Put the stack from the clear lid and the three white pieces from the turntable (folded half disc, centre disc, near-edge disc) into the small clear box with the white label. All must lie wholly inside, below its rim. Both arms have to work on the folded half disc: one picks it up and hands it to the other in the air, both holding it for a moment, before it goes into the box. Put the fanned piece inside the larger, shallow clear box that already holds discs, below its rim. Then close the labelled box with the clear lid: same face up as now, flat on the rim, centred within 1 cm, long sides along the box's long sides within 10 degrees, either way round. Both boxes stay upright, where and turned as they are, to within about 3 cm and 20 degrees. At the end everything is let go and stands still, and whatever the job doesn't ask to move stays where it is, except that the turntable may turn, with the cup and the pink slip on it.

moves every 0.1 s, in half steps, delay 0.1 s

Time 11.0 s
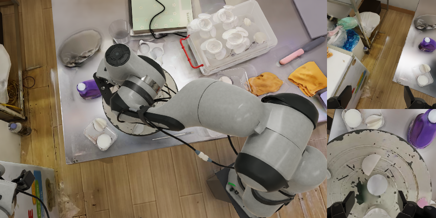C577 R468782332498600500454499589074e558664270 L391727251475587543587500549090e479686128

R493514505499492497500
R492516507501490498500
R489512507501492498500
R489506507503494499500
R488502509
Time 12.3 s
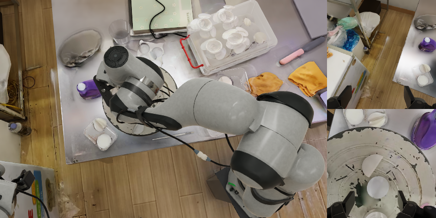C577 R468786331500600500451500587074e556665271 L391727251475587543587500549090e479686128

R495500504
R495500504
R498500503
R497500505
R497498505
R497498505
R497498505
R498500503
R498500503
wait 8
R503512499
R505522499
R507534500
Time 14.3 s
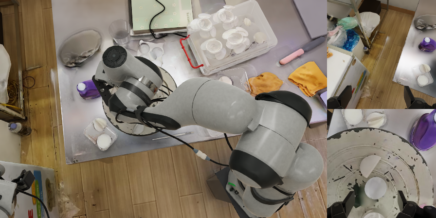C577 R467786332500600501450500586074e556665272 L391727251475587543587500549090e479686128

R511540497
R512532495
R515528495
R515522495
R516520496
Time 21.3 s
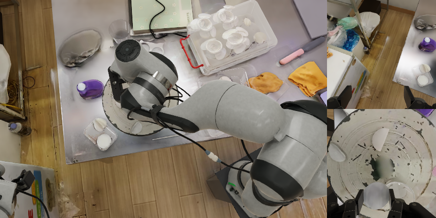C577 R484777329507600497478505597046e567661265 L391727251475587543587500549090e479686128

R599474472503540502490
R599474472503540502490
R599474472503540502490
R598474473504540500490
R597476475504540500490
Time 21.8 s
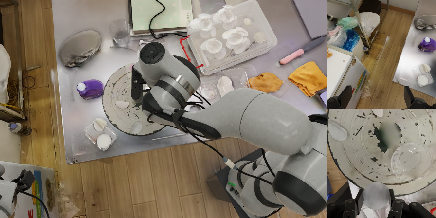C577 R503777324510599494500506600046e578659258 L391727251475587543587500549090e479686128

R599476476506540501490
R598478478506540501490
R600478479506540501490
R601478477507540500490
R600478479507540500490
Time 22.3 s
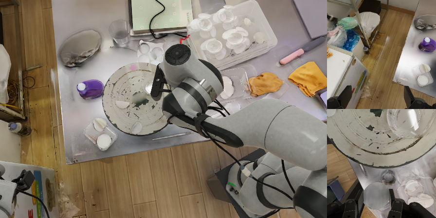C577 R520777320511599490523508597046e589659248 L391727251475587543587500549090e479686128

R599480481509538501490
R601482482510538499490
R602482483510538499490
R601492482508540498490
R598500482508542498490
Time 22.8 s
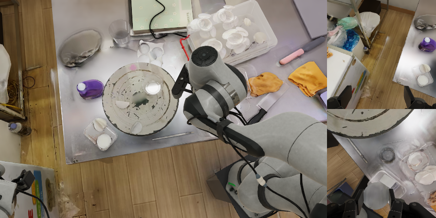C577 R538776315512598486545507589046e597661238 L391727251475587543587500549090e479686128

R582504485510538499490
R574522487510542499490
R569536489509546496490
R549528496510536499490
R533544503510536499490
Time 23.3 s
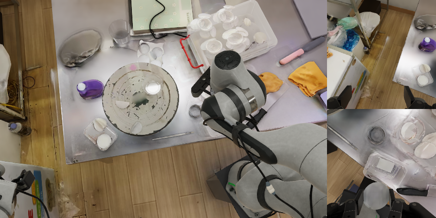C577 R554781311512598482566506575046e600664230 L391727251475587543587500549090e479686128

R520558509511538497490
R512554511511534497490
R506568513508534498490
R502578517506534497490
R499588518505536496490
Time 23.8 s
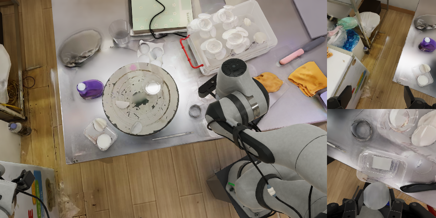C577 R558792309511598482579503561046e597663231 L391727251475587543587500549090e479686128

R497596517503534495490
R495598513502530497490
R492578514501524498490
R493568512503516499490
R490558513503512502490
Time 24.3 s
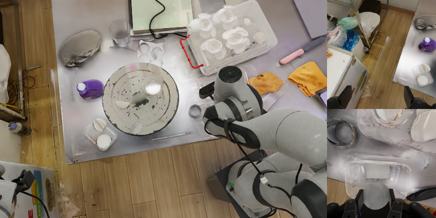C577 R559808309511597480588500548046e589659246 L391727251475587543587500549090e479686128

R489550515505510503490
R490540513505510503490
R490534513505508503490
R490528513505508503490
R490524513507508504490
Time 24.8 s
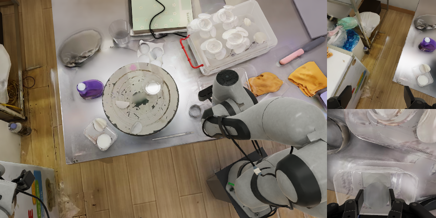C577 R559817309512597479588499547046e582658258 L391727251475587543587500549090e479686128

R490522513507508504490
R490520513507508504490
R490520513505508503490
R491518511505508503490
R490514513505506503490
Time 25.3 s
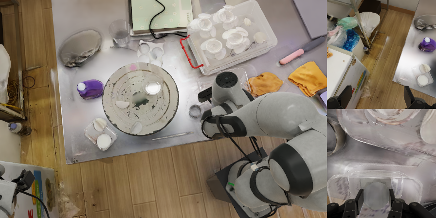C577 R559821309512597479588499547046e580659263 L391727251475587543587500549090e479686128

R489508515507506504490
R488502516507506504490
R488500516507506504490
R488498516507506504514
R488498516507506504512
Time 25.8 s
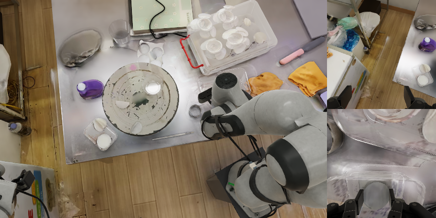C577 R560823308512597479588499547046e578659265 L391727251475587543587500549090e479686128

R488498516507506504512
R488498516507506504509
R488498516507506504500
R490498513505506503500
R493498508503504502500
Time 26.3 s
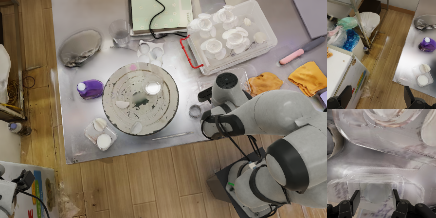C577 R559823310511598480589500546059e578659265 L391727251475587543587500549090e479686128

R495498504
R496500502
hold
hold
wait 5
R497476498
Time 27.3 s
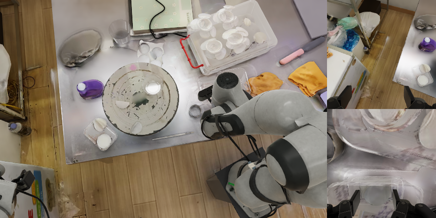C577 R558823311510598481590500544059e579659265 L391727251475587543587500549090e479686128

R498452499
R498422499
R499394502
R498360503505494503500
R501336503509488505500
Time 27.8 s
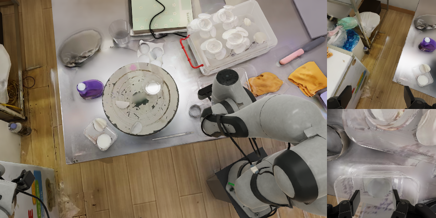C577 R558818310510597480590500544059e581658260 L391727251475587543587500549090e479686128

R500322500510484506500
R499318497512478507500
R472332493513476505509
R446350490513474505509
R425392487512476503509
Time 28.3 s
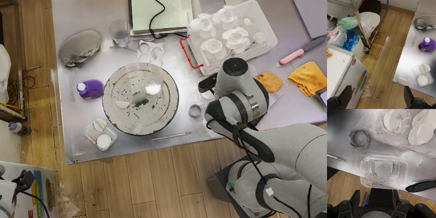C577 R553788311507599484586502551063e599664230 L391727251475587543587500549090e479686128

R416428486508480502500
R416454486504486500500
R443470490502492497500
R441478494500492496500
R430486497500492496500
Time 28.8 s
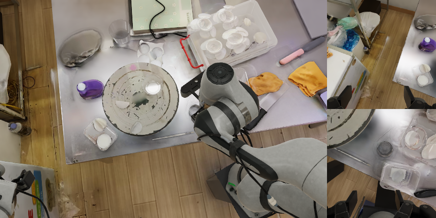C577 R539777308504599491580502560067e605667225 L391727251475587543587500549090e479686128

R414490497499492497500
R430492501500494496500
R425494503502494497500
R420494503501494498500
R408492500503492499500
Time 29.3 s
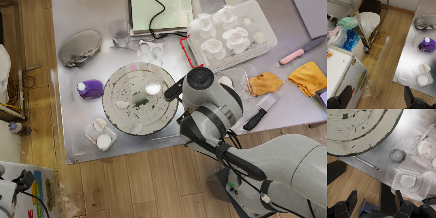C577 R525776305504600492577502564067e601664231 L391727251475587543587500549090e479686128

R427492502501494498500
R423492502501494498500
R417492501501492498500
R405492501503492499500
R421494501501494498500
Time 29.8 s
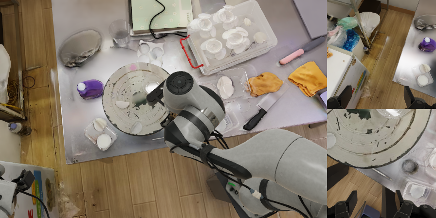C577 R511776303503600494573502568067e594661238 L391727251475587543587500549090e479686128

R419496500501494498500
R415496500501492498500
R403494500503492499500
R421494501503494499500
R418494502503494499500
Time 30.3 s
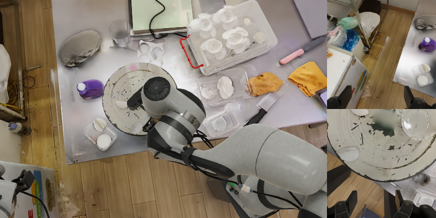C577 R496776301502600496570501572067e586659244 L391727251475587543587500549090e479686128

R416496502503492499500
R404496502503492499500
R424496505503494499500
R431514508504492498500
R442528513505490499500
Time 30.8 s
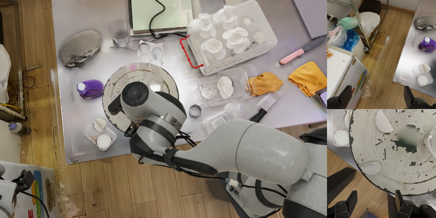C577 R481776298500600496567503574067e577659250 L391727251475587543587500549090e479686128

R448536514508488498500
R454536515508490498500
R466524515508492498500
R478518518506494497500
R488514521506494497500
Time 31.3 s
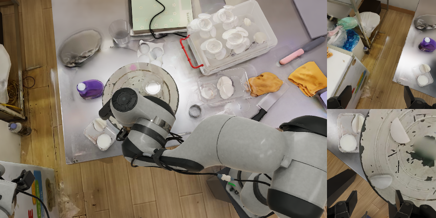C577 R473783297499600497563503577067e570659256 L391727251475587543587500549090e479686128

R493514521506496497500
R495514520506496497500
R496514519506496497500
R499514518508496498500
R499514518508496498500
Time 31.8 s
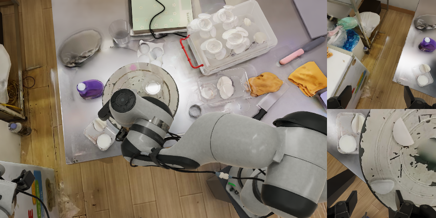C577 R472787298499600497563503578067e567660258 L391727251475587543587500549090e479686128

R502512517508496498500
R504508516506496497500
R505502515506496497500
R505500515506496497500
R505496515506496497500
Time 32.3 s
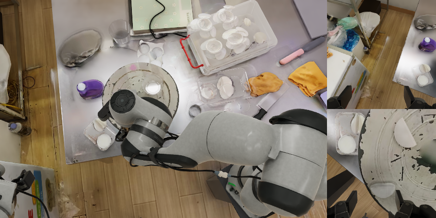C577 R472789298499600497562503578067e566660260 L391727251475587543587500549090e479686128

R505496515506496497500
R505496515506496497500
R505496515506496497500
R505496515506496497500
R504496514506498497500
R503496511
R502496508
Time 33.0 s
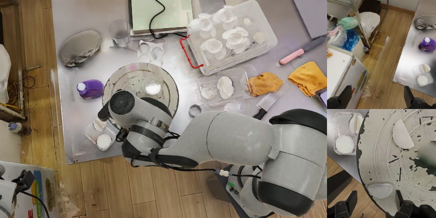C577 R472789299500600499561501579067e566660260 L391727251475587543587500549090e479686128

R500496507
R500496507
R501496505
R501496505
R500496504
R500496504
R500496504
R501496505
R501496505
R501496505
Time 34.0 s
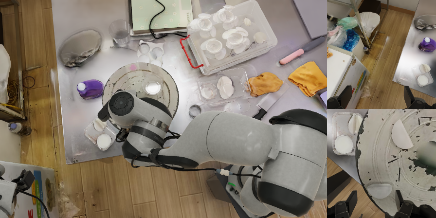C577 R472789299500600500561500579067e566660260 L391727251475587543587500549090e479686128

R500496504
R500496504
R499496502
R499496502
R501506503
R504514505
R504516505
R504522505
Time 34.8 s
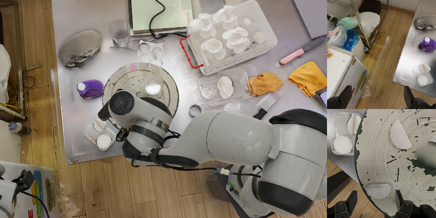C577 R472790300501600500561499579067e566660260 L391727251475587543587500549090e479686128

R502526504
R503526502
R503526502
R504526500
R504524500
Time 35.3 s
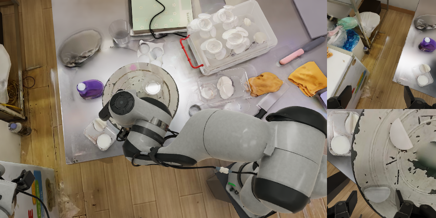C577 R472792300501600500561500579067e564661261 L391727251475587543587500549090e479686128

R504520500
R504514500
R504510500
R503508502
R503508502
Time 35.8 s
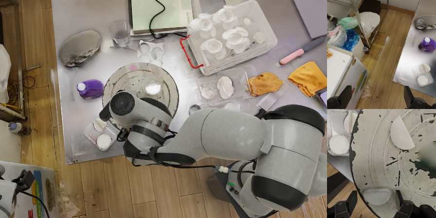C577 R472794300501600500561500579067e563661262 L391727251475587543587500549090e479686128

R503508502
R504508500
R504508500
R504506500
R503506499
R502506501
R503506499
R503506499
R503506499
R503506499
R503506499
R503504499
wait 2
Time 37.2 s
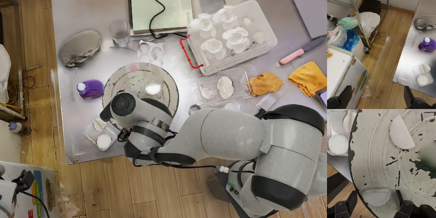C577 R473795300501600500561500579067e563661262 L391727251475587543587500549090e479686128

R500500500500500500460
R500500500500500500460
R500500500500500500460
R500500500500500500460
R502500501500500500460
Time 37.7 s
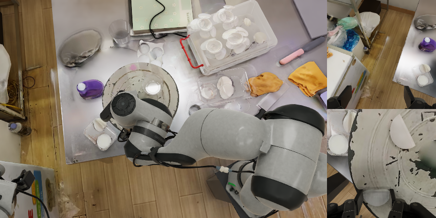C577 R473795300501600500561500579048e563661262 L391727251475587543587500549090e479686128

R502500501500500500460
R502500501500500500460
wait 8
R500476500 L517512519496504500492
R500454500 L534524538494508499492
R511434502498504499490 L553538556489514498493
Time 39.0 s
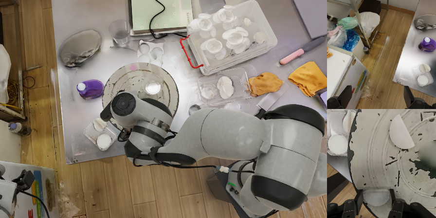C577 R473795301501600500561500579048e563661262 L391728252475587543587501549086e479685129

R521418500497506498490 L563548571489516496500
R528410500495510497490 L570552579490516494500
R524422495494510499490 L556544567492510493500
R542440494493510500490 L555544564491510492500
R563460495491510499490 L557542565491510492500
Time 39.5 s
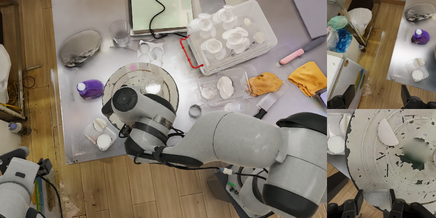C577 R477786303502600501564498577048e569660257 L401735262479590538592505540082e473680132

R584474498489510498490 L563542571491512492500
R577480494491506499490 L554532563492510493500
R582480494490506501490 L556532567491510492500
R586478492490506501490 L557534570491512492500
R593478491490508501490 L565538576489512491500
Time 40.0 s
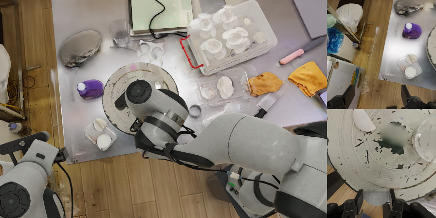C577 R489784306505600499569497572048e576659252 L410742271483592534595506532082e468673139

R578478489492506502490 L554532566491510492500
R578478489491506504490 L557534570491510492500
R580478489491506504490 L559536571491510492500
R588478491489508503490 L565540576489512491500
R573478489491506504490 L557534565491510492500
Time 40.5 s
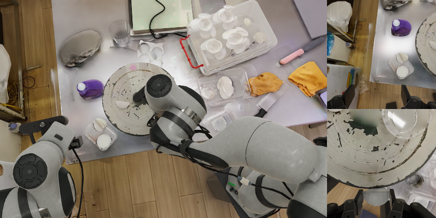C577 R504784308507600497573497568048e583659247 L419748281487595530597507523082e463666149

R573478489491506504490 L558536568491510492500
R576478488491506504490 L561538570491510492500
R584480491491506504490 L566540575489510491500
R570480490493504505490 L558534563491508492500
R572480491493504505490 L559536566491508492500
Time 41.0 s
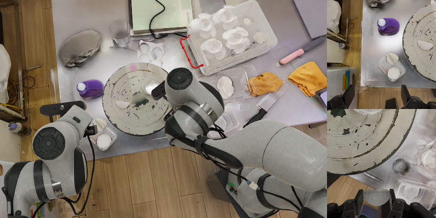C577 R519784310508599494578497563048e589660241 L428755291490596524599507515082e458661162

R577480494494504503490 L561538570489510491500
R587480497494506503490 L566542575489512491500
R574480496494502503490 L557536565491508492500
R575484497494502503490 L559538566490508494500
R580486497495502501490 L560540569490510494500
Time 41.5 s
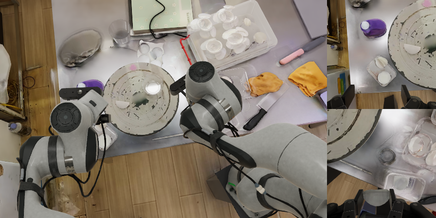C577 R533783311508599490581499558048e594661235 L438762302494598519600505506082e454659177

R588490500495504501490 L565542572487512495500
R571488497 L553534560489510496500
R567502495496504502490 L552538562489510496500
R566514494495506501490 L552540562488510497500
R569526496495508501490 L554542566487510499500
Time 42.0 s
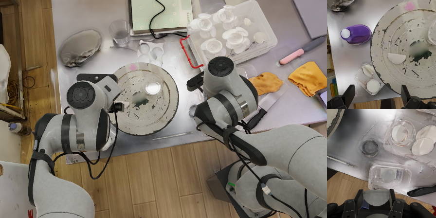C577 R547785313510599488585498553048e596663231 L448768313499599514600502499082e451659192

R555522497494504503490 L545536554487508502500
R535542499495504504490 L539550548486510501500
R516560500496506502490 L532562544483514502500
R509582501495508501490 L533574542481518501500
R504568500493506500490 L524560535483514502500
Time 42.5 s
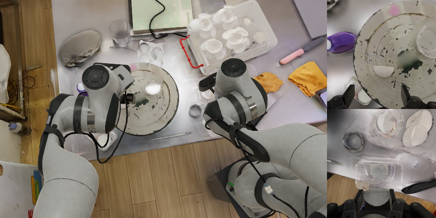C577 R556793313509599486588499548048e594662232 L457777321501600508600500491082e449662207

R502574501491506499490 L514562524486512501500
R498578503492508498490 L504560514490510501500
R496570502494508499490 L498550503492510502500
R498570499494506499490 L496532502495508504500
R498564499496504500490 L496514507498506503500
